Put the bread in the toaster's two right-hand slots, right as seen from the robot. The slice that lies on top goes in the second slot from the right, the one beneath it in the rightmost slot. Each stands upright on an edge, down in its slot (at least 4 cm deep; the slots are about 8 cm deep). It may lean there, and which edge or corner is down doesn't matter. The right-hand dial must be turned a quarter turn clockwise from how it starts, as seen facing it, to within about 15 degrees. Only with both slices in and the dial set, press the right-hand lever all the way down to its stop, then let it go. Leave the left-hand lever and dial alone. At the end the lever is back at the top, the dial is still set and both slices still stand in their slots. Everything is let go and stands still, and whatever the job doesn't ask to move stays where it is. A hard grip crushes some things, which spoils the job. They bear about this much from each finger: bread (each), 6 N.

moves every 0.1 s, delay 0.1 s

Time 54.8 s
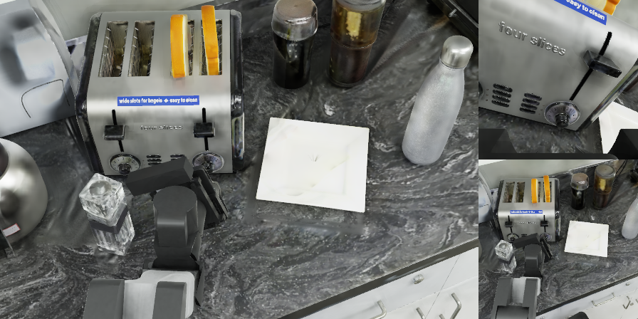C552 R484717402508526596593463503037

R501490521505500500500
R501489520504500500500
R501492519503500500500
R501493519
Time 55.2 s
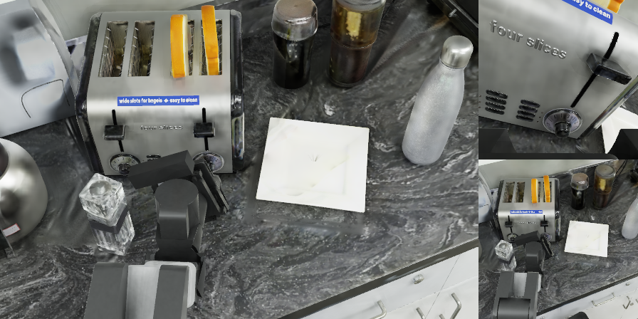C552 R484717406508524597593463502037

R501495518
R501496515
R501497512
R501497509
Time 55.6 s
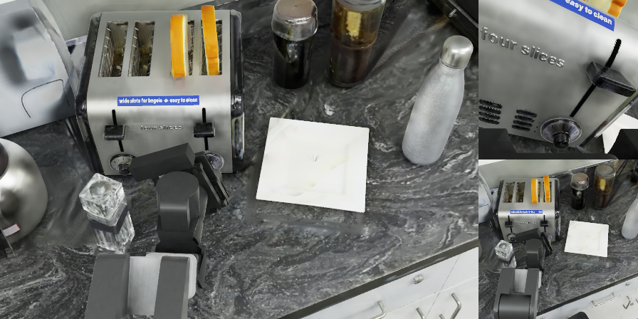C552 R485717408508523597593463502037

R501496509
R501496509
R501496509
R501497507
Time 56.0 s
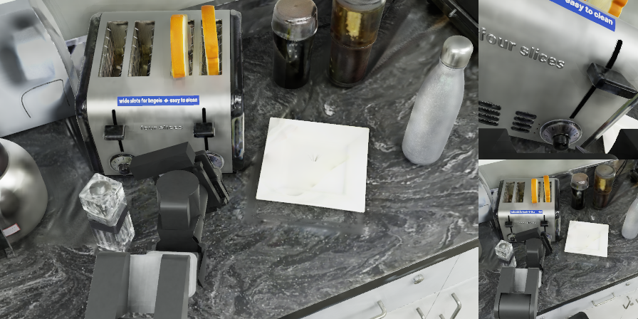C552 R485716409508523597593463501037

R501499503
R500500501
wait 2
R500501500500500500493
R500501500500500500493
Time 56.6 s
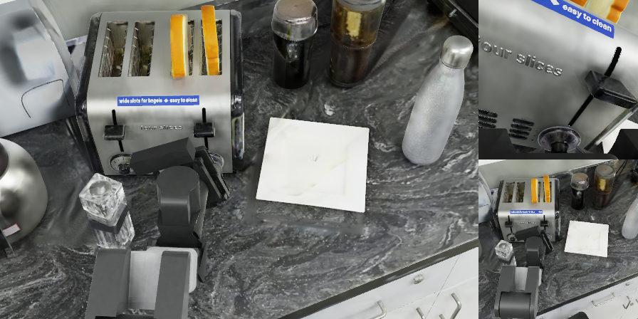C552 R485716411508522597593463501034

R500501500500500500487
R500500500500500500487
R500499500500500500491
R500499500500500500492
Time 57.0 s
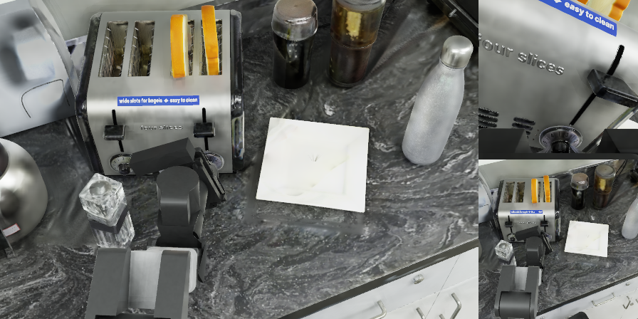C552 R485716411507522597593463502022

R500499500500500500493
hold
R499500500500499502490
R497502500499499504490
R493503500499498509490
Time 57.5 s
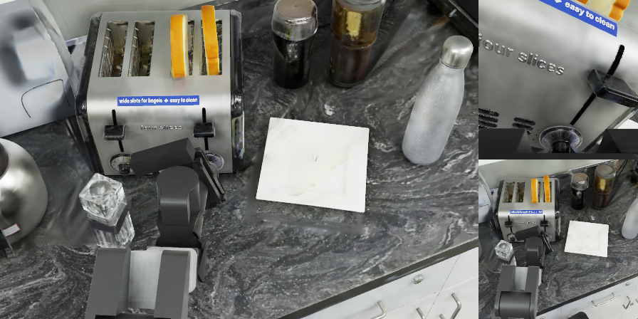C552 R484716411507522597593463502021

R490505500498497514504
R489504500497497520500
R488503500497496525500
R488502500497496528500
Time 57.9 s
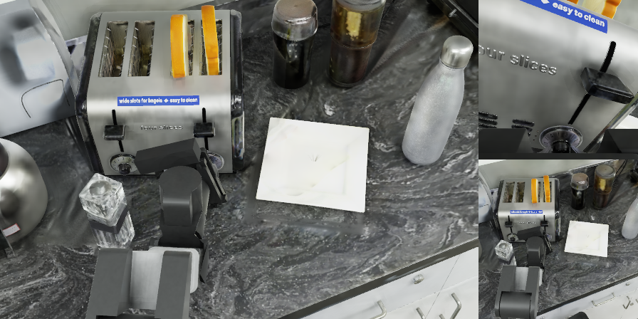C552 R484716411506522597596471501021

R488501500497495529490
R488500500497495529490
R488498501496495528504
R489497501497495528500
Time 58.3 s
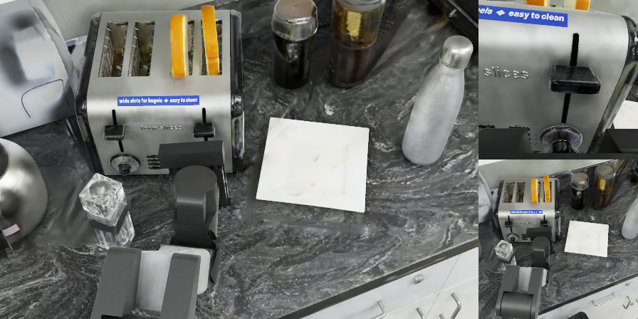C552 R484716411501522597600495501021

R489496501497495527500
R489495501498495527500
R490494501499495527490
R490493501499495527490
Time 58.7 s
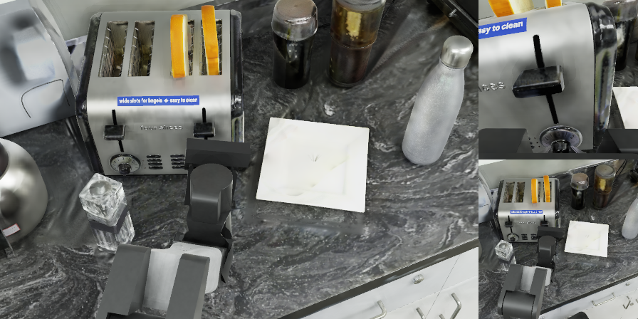C552 R484716411496523597599516501021

R491492502500495527504
R491491502500496527500
R492490502501496527500
R492490502501496527500
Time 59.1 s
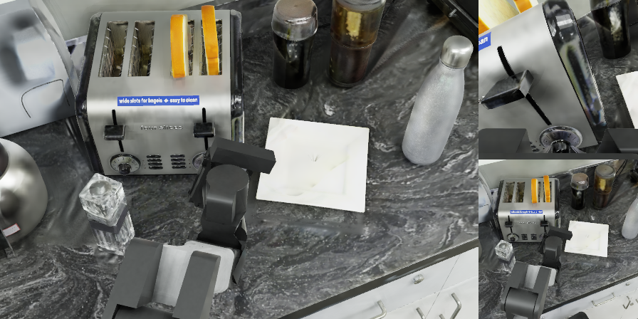C552 R484716411489522597591542501020

R493489502502496527500
R493488502502496526500
R494487502502497525500
R495487502503497525490
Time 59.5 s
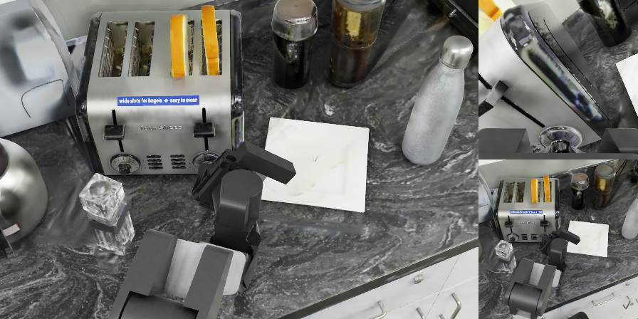C552 R484716411484519597578563500021

R495486502503497525504
R496485502503497526500
R496485502503497525500
R497486502503498524500
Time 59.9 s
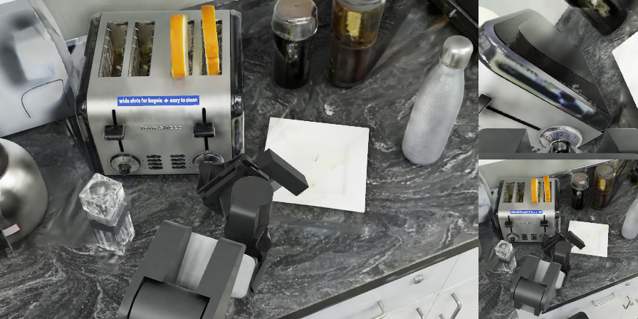C552 R484716411480515597560580500020

R498487502503498523500
R499490502502499518500
R500493502502499514500
R501496502502499510500
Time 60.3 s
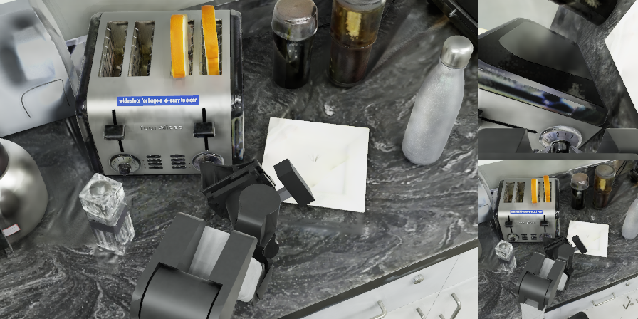C552 R484715411477511597544590500021

R501496502502499507500
R501499502501500504490
R501502502500500503490
R502503502500500502504
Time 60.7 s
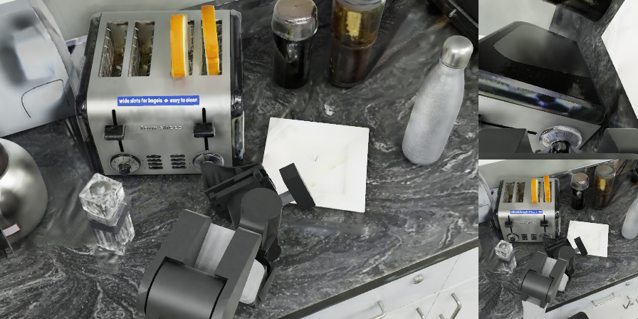C552 R484715411476509597536593501020

R502503502
R502503502
R502503502
R502503502
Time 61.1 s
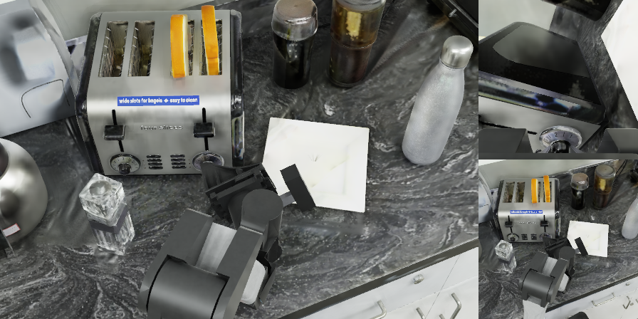C552 R484715411475508597534594501020

R502503502
R502502502
R502502502
R502503502
R501503502
R502502502
R502503502
R502503502
R502502502
R502501502499501500514
R502501502499501500512
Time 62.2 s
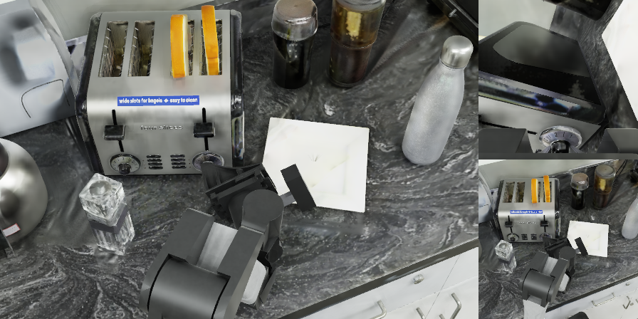C552 R484715411475507596534594502022

R502498493499501500508
R502498481
R501494475500501496500
R501489471502502492500
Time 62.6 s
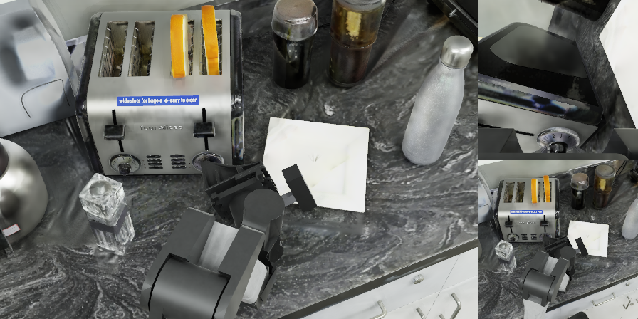C552 R484716410475509597534594500031

R501480476505502484500
R500477481506502479500
R501480484506504475494
R501486484504505474494
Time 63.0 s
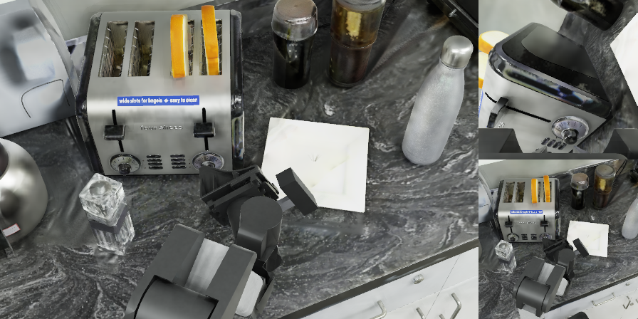C552 R485710405478506597547588505029

R501492483502506474495
R499495483501505474500
R497493484501505474494
R498492486501505474500
